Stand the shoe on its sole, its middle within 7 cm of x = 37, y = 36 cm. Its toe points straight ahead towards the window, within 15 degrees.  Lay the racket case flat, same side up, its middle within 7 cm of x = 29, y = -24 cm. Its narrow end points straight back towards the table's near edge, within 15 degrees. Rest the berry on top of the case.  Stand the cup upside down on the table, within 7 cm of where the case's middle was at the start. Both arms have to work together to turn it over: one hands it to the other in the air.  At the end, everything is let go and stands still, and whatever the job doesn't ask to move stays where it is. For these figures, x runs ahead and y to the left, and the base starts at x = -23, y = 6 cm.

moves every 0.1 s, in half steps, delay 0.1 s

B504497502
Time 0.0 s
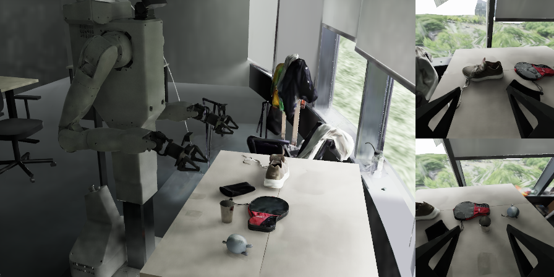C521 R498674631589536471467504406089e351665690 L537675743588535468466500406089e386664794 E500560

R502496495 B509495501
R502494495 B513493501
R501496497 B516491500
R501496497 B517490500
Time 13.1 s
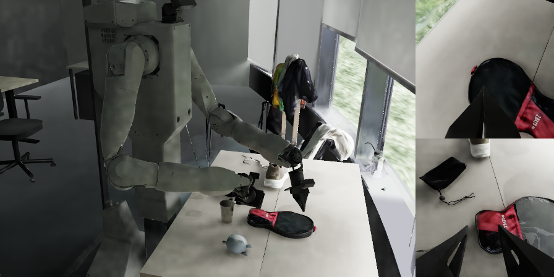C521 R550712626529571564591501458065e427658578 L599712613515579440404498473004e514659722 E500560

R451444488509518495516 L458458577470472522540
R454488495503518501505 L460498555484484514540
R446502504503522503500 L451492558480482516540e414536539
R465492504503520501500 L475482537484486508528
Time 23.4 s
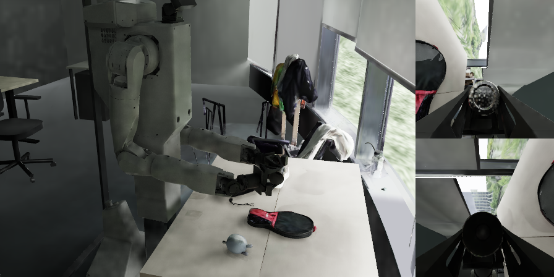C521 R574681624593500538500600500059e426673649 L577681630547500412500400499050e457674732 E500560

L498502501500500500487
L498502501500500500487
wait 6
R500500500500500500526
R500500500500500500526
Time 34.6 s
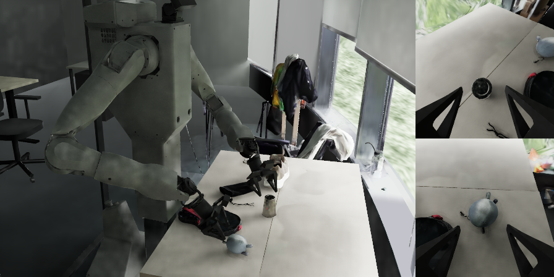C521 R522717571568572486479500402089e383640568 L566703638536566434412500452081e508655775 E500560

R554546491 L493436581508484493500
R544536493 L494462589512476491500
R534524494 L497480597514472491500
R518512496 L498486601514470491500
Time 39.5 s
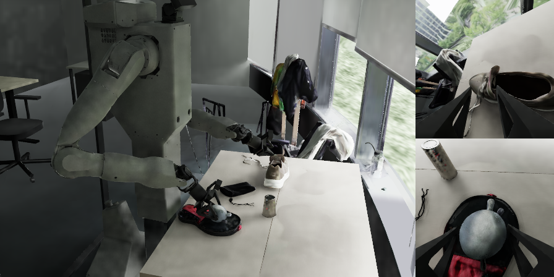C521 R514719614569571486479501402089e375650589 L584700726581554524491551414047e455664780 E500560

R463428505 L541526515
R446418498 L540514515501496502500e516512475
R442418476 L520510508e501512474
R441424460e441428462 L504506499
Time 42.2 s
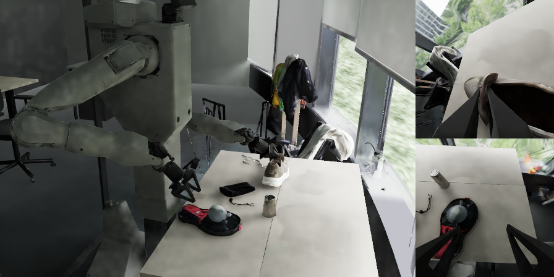C521 R493687590569571485479500402089e356615568 L591704729579556525491551414013e457667774 E500560

L500434506509516495490
L498436513510526492490
L496454525508538493490
L496472529506546494490
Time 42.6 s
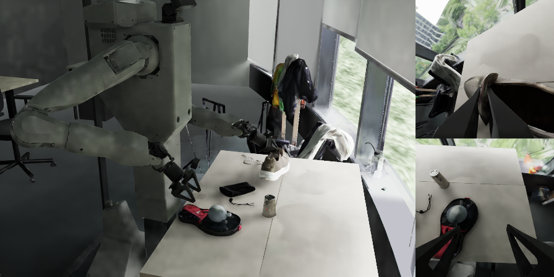C521 R493687590569571485479500402089e356615568 L590695729582555517481554418013e458662785 E500560

L489488527504554499490e530386659
L485490529503562497490e537366663
L484486531503568497490e541356655
L484488531503566497490e545348648
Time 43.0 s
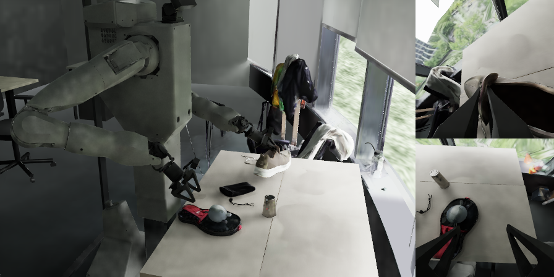C521 R493687590569571485479500402089e356615568 L588695733584555498463554425013e461649804 E500560

L484486527503560497490e544362622
L482488526503566497490e548356615
L478490527503572497490e552350604
L477494532504574499490e560344595
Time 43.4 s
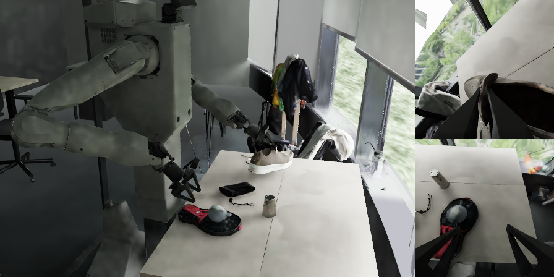C521 R493687590569571485479500402089e356615568 L586694736581554475445554437013e466632820 E500560

L475498532504576499490e568348582
L473500531504578499490e571358566
L474500533504580499490e571370551
L474502535504578499490e572388536
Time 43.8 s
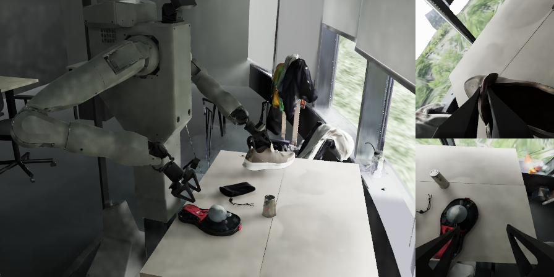C521 R493687590569571485479500402089e356615568 L582694740568553449427554459013e474614830 E500560

L479502535504572499490e568412522
L482502534504564499490e559438511
L494500532503552497490
L500496517499540496490
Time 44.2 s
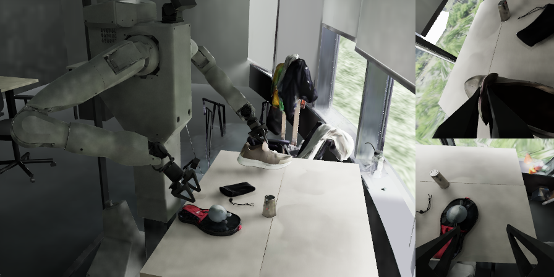C521 R493687590569571485479500402089e356615568 L577695746537555425416554498013e484600835 E500560

L505494509497534497490
L512506504497518497490
L520518501496504495490
L513526495494498496490
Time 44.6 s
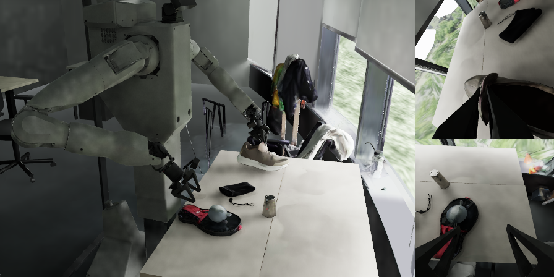C521 R493687590569571485479500402089e356615568 L576698749521555420418554516013e487602833 E500560

L506530494
L506514494
L512496493
L506494494
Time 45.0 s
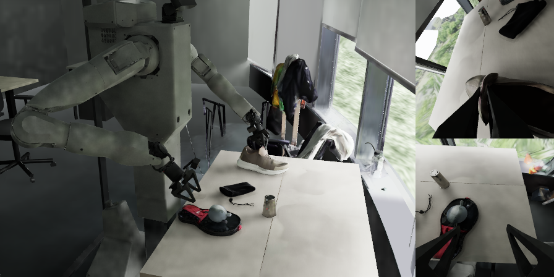C521 R493687590569571485479500402089e357615568 L576704749522554419418555514012e484610831 E500560

L504494494
L505494496
L504494494
L504494494
L505494496
L504496499
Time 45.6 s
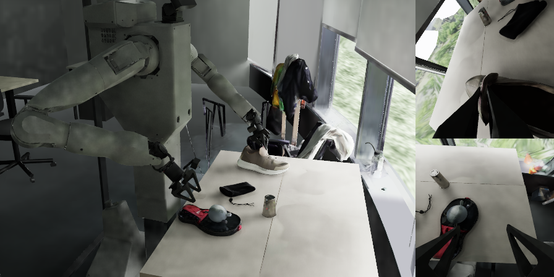C521 R493687590569571485479500402089e357615568 L576704749522554419418555514012e484610831 E500560

hold
hold
hold
L500500500500500500539
L500500500500500500539
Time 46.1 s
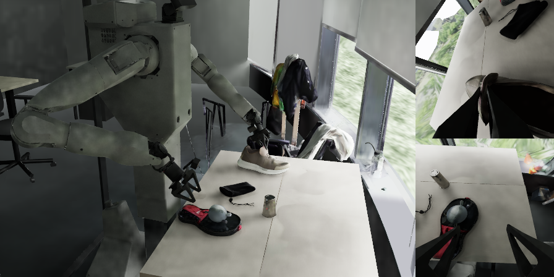C521 R493687590569571485479500402089e357615568 L576703748522553418418556514016e484610831 E500560

L500500500500500500532
L497504503503502501511
L495508504
L497506503
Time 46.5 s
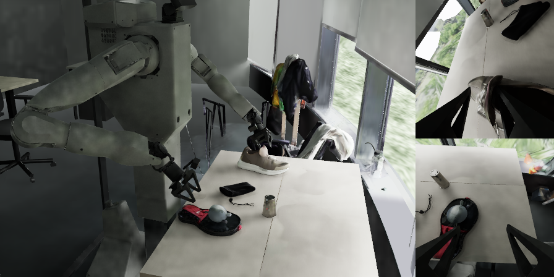C521 R493687590569571485479500402089e357615568 L577702748523552418418556513049e484610831 E500560

L496504501
L496504501
L496504501
L492484524
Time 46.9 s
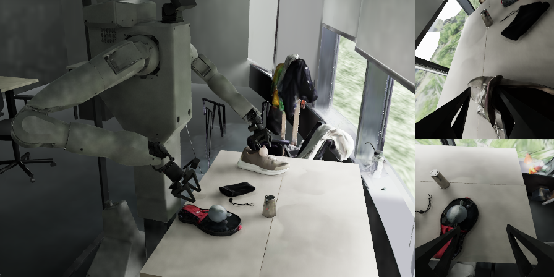C521 R493687590569571485479500402089e357615568 L577702748523553418418556513049e485609831 E500560

L487464547
L478448576
L467442591e511368536
L465446585e453432530
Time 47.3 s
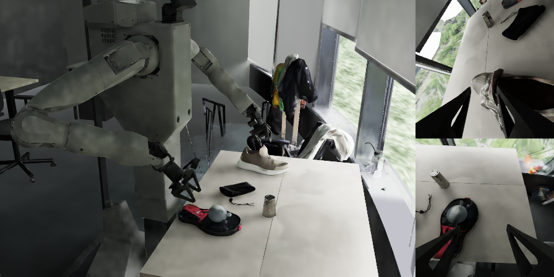C521 R493687591569571486479500402089e357615568 L577696754523553418419557514049e486600834 E500560

R501492497e497500499 L461446580e415480524
R502492495e497506499 L465462568e420498520
R499506503 L464476560e430502517
R493514505 L465482551e442496515
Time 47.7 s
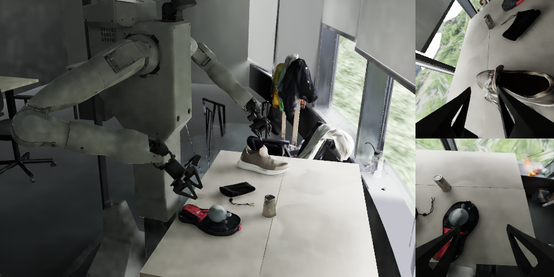C521 R494685591570570486480501402089e357614568 L576690760523552418419558514049e482596836 E500560

R499506498 L472486540e457494511
L480494526e472496506
L481508513
L484514504
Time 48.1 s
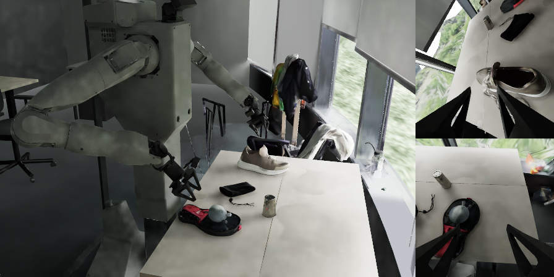C521 R493686591569571487480501402089e357615568 L573688765523553418419557514049e477595837 E500560

L496506499
L498504501
L498504501
L498504501
L498506501
L498504501
hold
L498504501
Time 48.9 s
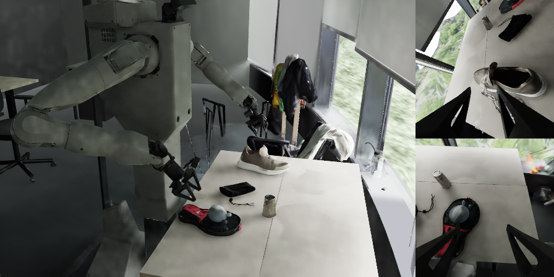C521 R493687591569571487480501402089e357615568 L573688766523553418419556514049e477595837 E500560

hold
hold
hold
L500504500
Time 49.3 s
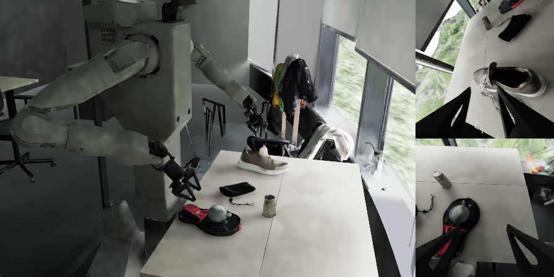C521 R493687591569571487480501402089e357615568 L573688766523553418419556514049e477595837 E500560

L500504500
L500504500
L500504500
L500504500
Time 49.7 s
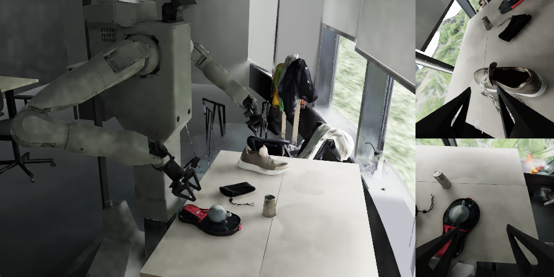C521 R493687591569571487480501402089e357615568 L573688766523553418419556514049e477595837 E500560

L500504500
L500504500
hold
hold
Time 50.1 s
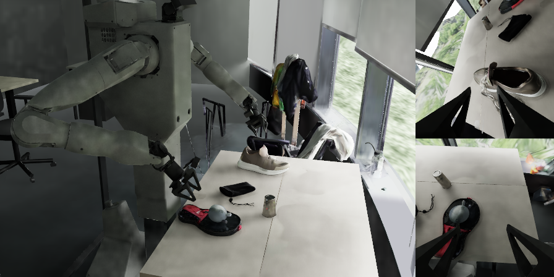C521 R493687591569571487480501402089e357615568 L573688766523553418419556514049e477595837 E500560

hold
hold
hold
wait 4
L500504500
done
